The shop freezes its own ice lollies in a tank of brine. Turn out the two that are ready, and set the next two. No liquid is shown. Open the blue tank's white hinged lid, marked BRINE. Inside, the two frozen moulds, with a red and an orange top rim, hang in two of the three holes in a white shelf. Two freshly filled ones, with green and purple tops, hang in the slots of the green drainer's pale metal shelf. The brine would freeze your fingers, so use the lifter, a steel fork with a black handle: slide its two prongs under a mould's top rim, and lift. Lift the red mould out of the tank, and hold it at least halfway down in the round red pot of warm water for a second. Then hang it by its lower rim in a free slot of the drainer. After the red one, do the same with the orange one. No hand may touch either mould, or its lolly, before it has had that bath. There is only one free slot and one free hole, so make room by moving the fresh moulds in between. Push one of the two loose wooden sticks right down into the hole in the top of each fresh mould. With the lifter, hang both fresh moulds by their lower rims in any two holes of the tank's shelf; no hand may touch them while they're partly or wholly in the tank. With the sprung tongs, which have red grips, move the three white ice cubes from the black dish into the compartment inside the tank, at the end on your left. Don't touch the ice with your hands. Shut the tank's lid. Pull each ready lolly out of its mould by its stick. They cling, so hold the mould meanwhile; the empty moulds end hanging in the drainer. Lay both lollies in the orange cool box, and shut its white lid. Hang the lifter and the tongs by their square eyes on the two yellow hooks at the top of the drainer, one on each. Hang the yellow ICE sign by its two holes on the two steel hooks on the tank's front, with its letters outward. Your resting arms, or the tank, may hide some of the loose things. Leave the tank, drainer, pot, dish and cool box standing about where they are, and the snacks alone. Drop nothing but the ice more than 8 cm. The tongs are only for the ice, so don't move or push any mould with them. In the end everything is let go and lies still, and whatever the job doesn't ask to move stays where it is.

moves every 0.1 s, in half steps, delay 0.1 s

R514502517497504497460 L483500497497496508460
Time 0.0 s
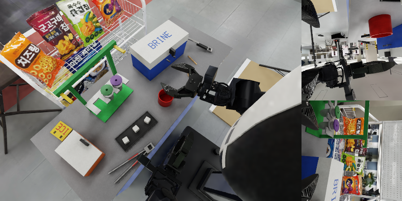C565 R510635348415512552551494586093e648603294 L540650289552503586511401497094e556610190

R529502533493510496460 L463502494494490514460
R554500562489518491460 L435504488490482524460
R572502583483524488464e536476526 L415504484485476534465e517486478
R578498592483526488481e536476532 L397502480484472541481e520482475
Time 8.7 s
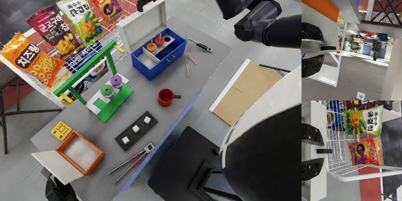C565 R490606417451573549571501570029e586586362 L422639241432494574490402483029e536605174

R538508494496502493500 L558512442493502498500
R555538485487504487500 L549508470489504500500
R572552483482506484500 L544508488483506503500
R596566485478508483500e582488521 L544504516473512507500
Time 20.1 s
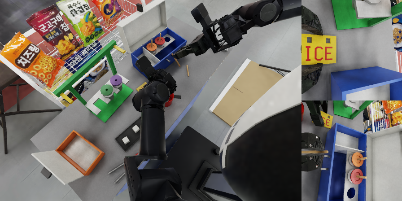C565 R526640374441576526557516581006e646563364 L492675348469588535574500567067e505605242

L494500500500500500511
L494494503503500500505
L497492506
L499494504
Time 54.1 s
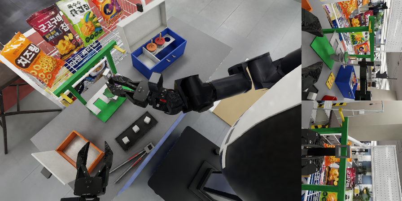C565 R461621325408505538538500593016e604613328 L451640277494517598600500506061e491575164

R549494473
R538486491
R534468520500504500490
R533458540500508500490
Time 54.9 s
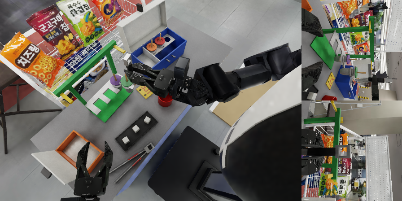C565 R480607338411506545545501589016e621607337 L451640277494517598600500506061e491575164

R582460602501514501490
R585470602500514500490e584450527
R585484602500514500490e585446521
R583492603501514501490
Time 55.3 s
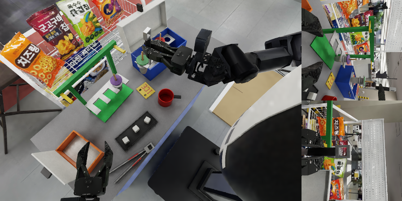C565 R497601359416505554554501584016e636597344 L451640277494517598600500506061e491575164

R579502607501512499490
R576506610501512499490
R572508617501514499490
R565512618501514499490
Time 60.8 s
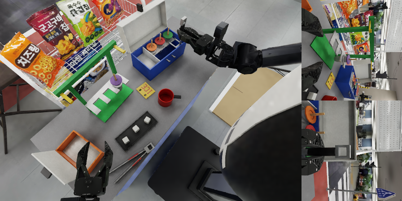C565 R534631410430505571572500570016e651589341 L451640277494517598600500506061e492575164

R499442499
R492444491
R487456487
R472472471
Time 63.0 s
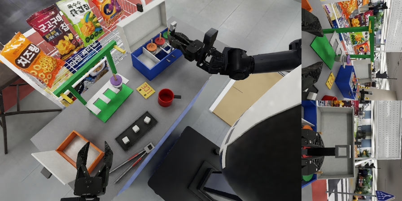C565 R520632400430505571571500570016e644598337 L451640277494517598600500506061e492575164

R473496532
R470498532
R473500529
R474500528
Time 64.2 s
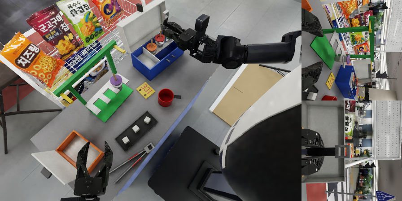C565 R513620409430507572572500570016e640595344 L451640277494517598600500506061e492575164

R499402496503496503490
R499412490e520470517
R503442477503494500490e521476507
R503458463501490501490
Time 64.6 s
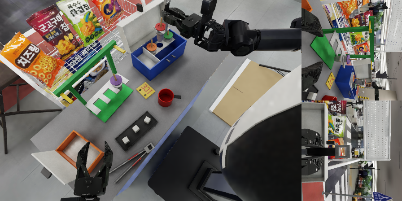C565 R513604407428505570570500572016e645588349 L451640277494517598600500506061e492575164

R505476434500480500490
R506478408501472501490
R509492383500466500490
R512504369500462500490
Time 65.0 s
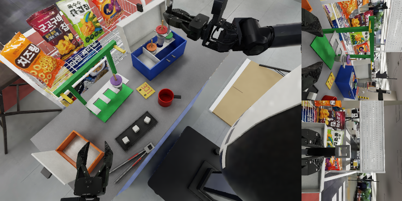C565 R514600389417504555555500583016e652580350 L451640277494517598600500506061e492575164

R512516363499462499490
R514526364499462499490
R514532364500460500490
R513540367499462499490
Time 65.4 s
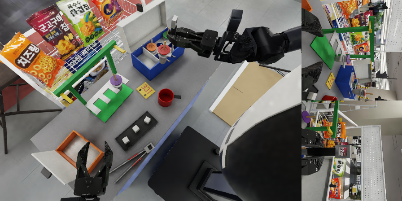C565 R516604361404504528528500596016e658572349 L451640277494517598600500506061e492575164

R515538377499464499490
R513530381499466499490
R510524410499474499490
R508516431499480499490e506510486
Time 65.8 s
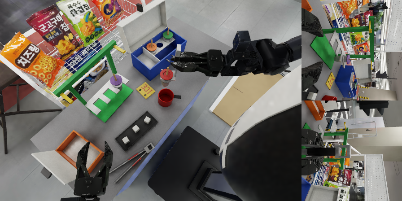C565 R518611337400505504504500600016e659573347 L451640277494517598600500506061e492575164

R503524460500488500490e505524476
R502536479
R500558494
R499568499
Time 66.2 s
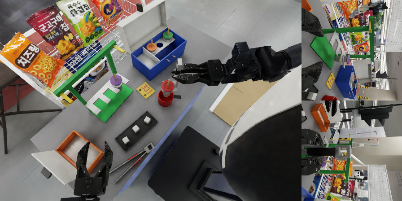C565 R519618331400505499499500600016e660578342 L451640277494517598600500506061e492575164

R500568503
R500556503
R500530503
R500508503
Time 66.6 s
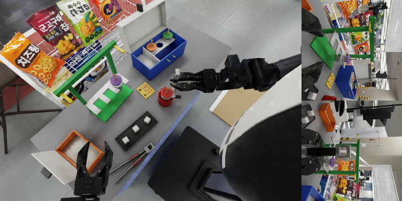C565 R519630331400506499499500600016e658586336 L451640277494517598600500506061e492575164

R499496501
R497496500
R499496499
hold
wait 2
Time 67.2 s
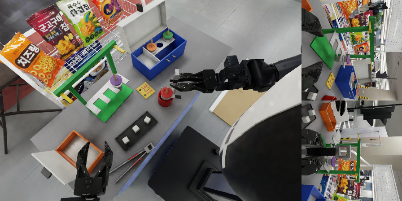C565 R519630331400505499499500600016e658586336 L451640277494517598600500506061e492575164

hold
hold
hold
hold
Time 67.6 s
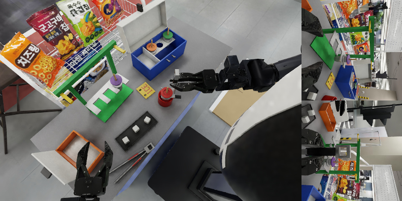C565 R519630331400505499499500600016e658586336 L451640277494517598600500506061e492575164

hold
hold
hold
hold
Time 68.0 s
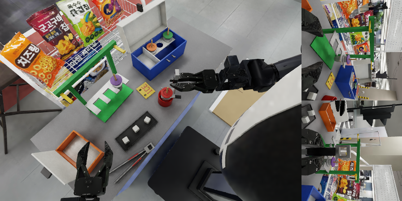C565 R519630331400505499499500600016e658585336 L451640277494517598600500506061e492575164

R500476503499498501490
R500450503
R499426504
R499412499
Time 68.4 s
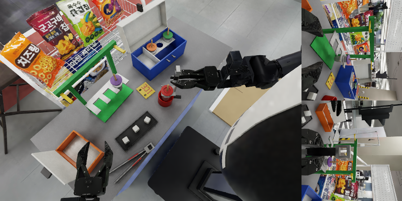C565 R519621331400505499499501600016e659581340 L451640277494517598600500506061e492575164

R492428494
R485450490501500501490
R468482487500504500490
R449500479500506500490
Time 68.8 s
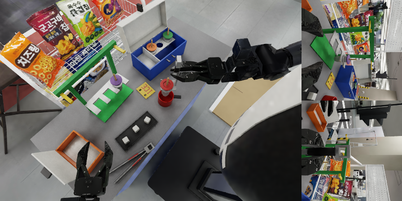C565 R515611330400505500500500600016e658580342 L451640277494517598600500506061e492575164

R418510468500510503490
R396512459500514503490
R381516451499516501490
R375518448500514500490
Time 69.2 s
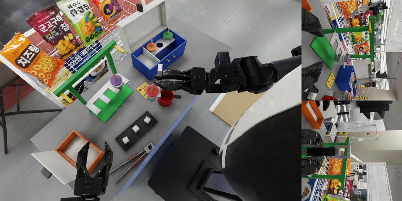C565 R496615322401504511511500599016e645599330 L451640277494517598600500506061e492575164

R375520446500514500490
R374522447500516500490
R382524447500514500490
R393522453500512500490
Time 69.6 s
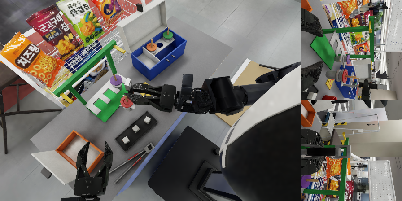C565 R471618311403504522522501597016e622614315 L451640277494517598600500506061e492575164

R418520473501508499490
R435516488501504499490
R449512513e441498532
R456504523e448494550
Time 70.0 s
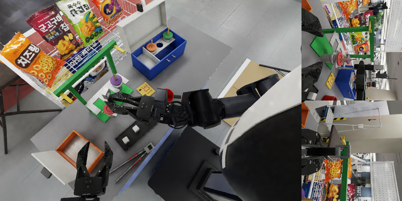C565 R457622308404505527527502596016e606617310 L451640277494517598600500506061e492575164

R474500519
R491500506
R499504499
hold
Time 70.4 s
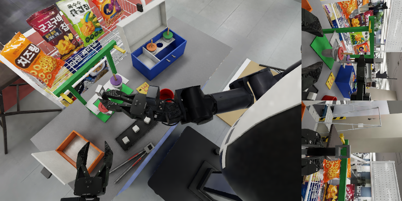C565 R454621310404504527527501596016e601616314 L451640277494517598600500506061e492575164

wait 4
R487502510
R476502518
R467498526
R464496526e460490536
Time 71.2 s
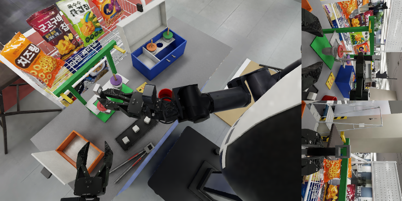C565 R450622313404505526526500596016e598616316 L451640277494517598600500506061e492575164

R464498526e458486543
R467496524
R479508515
R487516507
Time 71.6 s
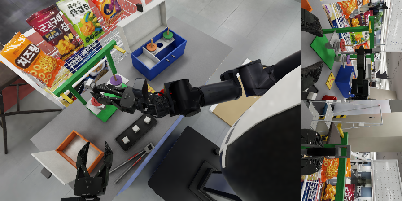C565 R444623318404504527527500596016e592614321 L451640277494517598600500506061e492575164

R494522503e486492520
R497522500e485490525
R499518499
R500508497
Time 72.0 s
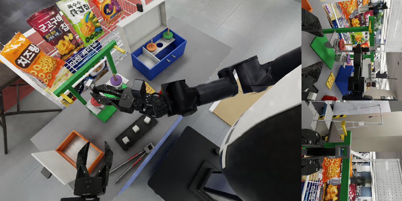C565 R443627318404504526526500596016e590613324 L451640277494517598600500506061e492575164

hold
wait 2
R526502492
R550502485
R573506474
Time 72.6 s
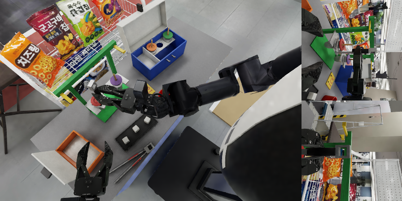C565 R447626317404504527527500596016e594613325 L451640277494517598600500506061e492575164

R584504472
R575502472e559498518
R564502474e548496515
R547498502499502501490
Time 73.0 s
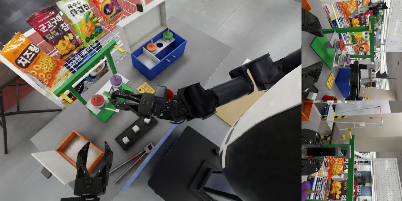C565 R462627313404504527527500596016e606613328 L451640277494517598600500506061e492575164

R538500527
R548498564500508500490
R562498584500512500490
R560500579500510500490
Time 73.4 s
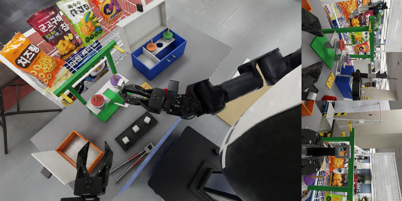C565 R473627325405504532532500595016e614611333 L451640277494517598600500506061e492575164

R550498566500508500490
R525498548
R504498535500504500490
R480500525e489506494
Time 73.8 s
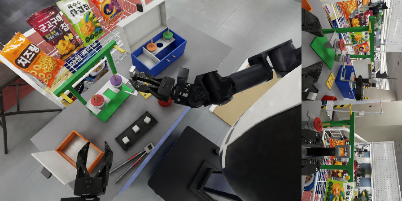C565 R478626335407504536536500593016e620608337 L451640277494517598600500506061e492575164

R466500522
R476498512
R491500506
hold
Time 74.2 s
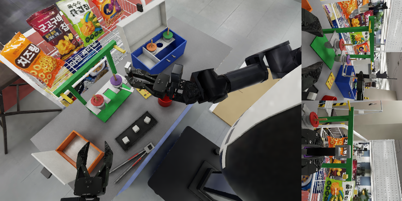C565 R474626338407504536536500593016e618609336 L451640277494517598600500506061e492575164

hold
hold
hold
hold
hold
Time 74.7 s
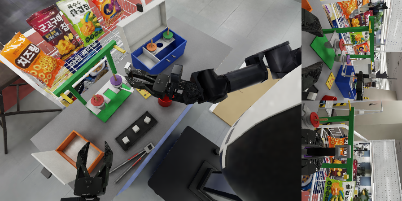C565 R474626338407504536536500593016e617609336 L451640277494517598600500506061e492575164

hold
R486500505
R470500512
R457498519
R454500522
R454500522
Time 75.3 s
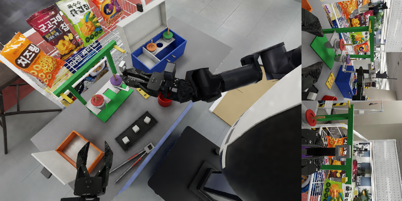C565 R466626340407504536536500593016e612610336 L451640277494517598600500506061e492575164

R457500522
R476498512
R491500506
R499492501
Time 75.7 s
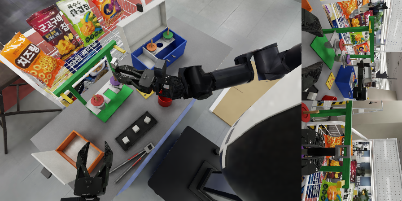C565 R461626343407504536536500593016e607610336 L451640277494517598600500506061e492575164

R500478500
R506470497
R513472493
R531482478
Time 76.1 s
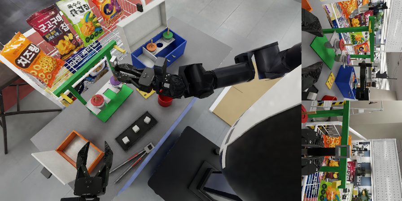C565 R462623342407504536536500593016e609610336 L451640277494517598600500506061e492575164

R547488465
R554498456
R556496454
R547486471
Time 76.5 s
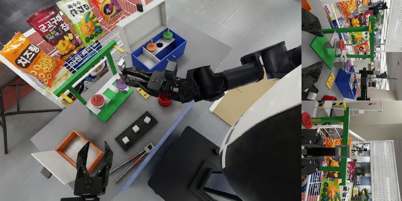C565 R472622335407504537537499593016e616609336 L451640277494517598600500506061e492575164

R537478486497502500490e535496494
R529462516500506500490e528494500
R528448534500508503490
R540430564500512503490
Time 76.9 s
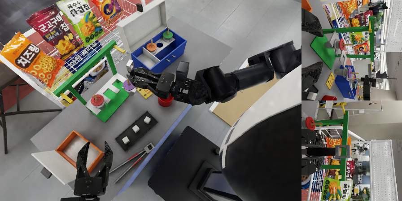C565 R479616337408505539539500592016e623607338 L451640277494517598600500506061e492575164

R551424576500514500490
R564428589501516501490
R572440592501516504490
R579466599501516501490
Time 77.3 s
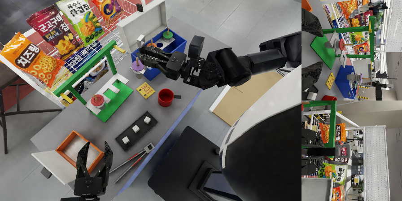C565 R491604355413505549549500587016e632599345 L451640277494517598600500506061e492575164

R580480603501516501490
R575494609503518500490e561448514
R569504611503518500490e549456508
R556510621500518500490
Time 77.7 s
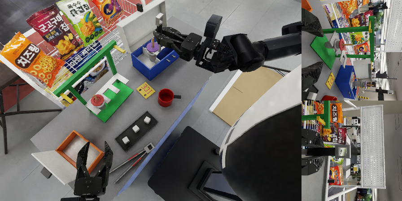C565 R506602376419504559559501581016e643589350 L451640277494517598600500506061e492575164

R545508627501518499490
R528496618503514500490
R515492608503512500490
R504490582503510500490
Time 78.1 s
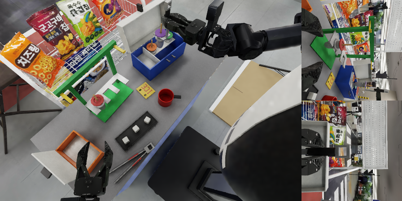C565 R513604400426506567567500574016e646584352 L451640277494517598600500506061e492575164

R499490559501508501490
R498516532e487524487
R498536518
R501550507
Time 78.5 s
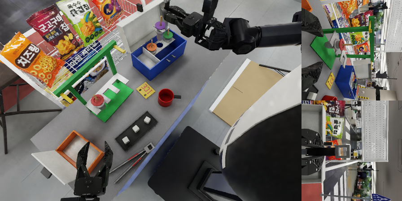C565 R513607408428505569570501572016e644587351 L451640277494517598600500506061e492575164

R500548503
R499524501
R500504503
R499490501
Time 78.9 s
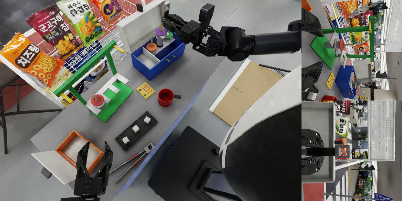C565 R513614408429506570570500572016e642591348 L451640277494517598600500506061e492575164

R499492501
R499492501
R499492501
R500496500
hold
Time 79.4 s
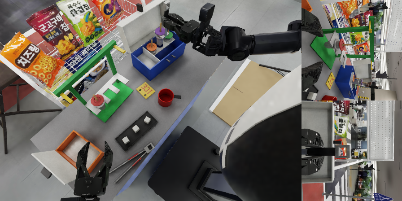C565 R513614409429505570570500572016e642591348 L451640277494517598600500506061e492575164

hold
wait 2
R501510499501502499490
R501520499
R501534499
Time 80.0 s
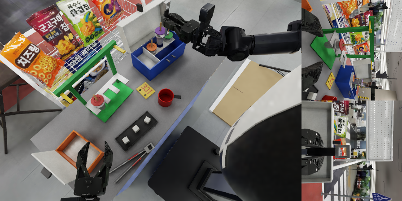C565 R513615408429504570570499571016e642592348 L451640277494517598600500506061e492575164

R500536500
R500546500
R500556500
R500560500
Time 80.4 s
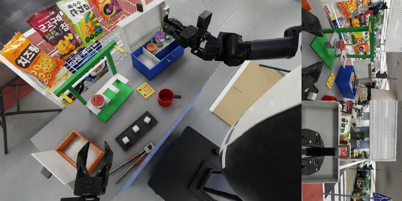C565 R513623408429504570570499571016e640595345 L451640277494517598600500506061e492575164

R500556500
R501544501
R501536501
R500522500
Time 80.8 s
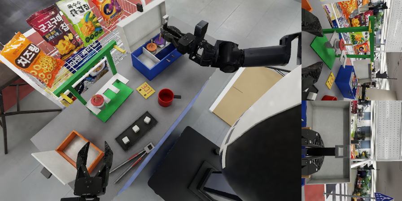C565 R513630409429504570570500571016e637599342 L451640277494517598600500506061e492575164

R500516497
R500510497
R500510497
R500510497
R500510497
